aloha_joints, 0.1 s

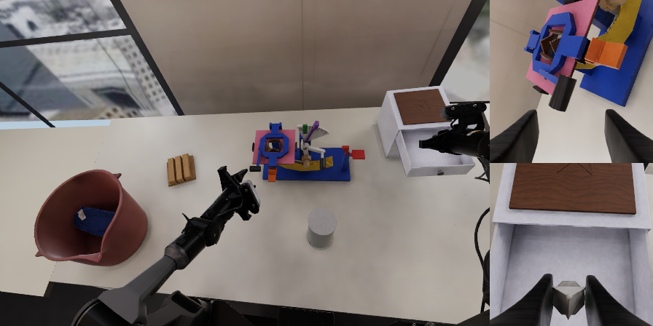R joints -10 103 -84 19 40 -29, 480 -354 203, 63 6 -77, 10 -99 0, 21. L joints -22 71 -33 -14 -8 72, 345 166 198, 84 -29 -46, -54 -35 -76, 51. Camera -6 1 892, 50 22 -84, 12 -98 -18
[-0.384, 1.245, -0.572, -0.247, -0.141, 1.251, 0.51, -0.182, 1.789, -1.474, 0.335, 0.704, -0.502, 0.21]

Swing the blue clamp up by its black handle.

[-0.414, 1.270, -0.513, -0.326, -0.334, 1.499, 0.52, -0.182, 1.789, -1.474, 0.335, 0.704, -0.502, 0.00]
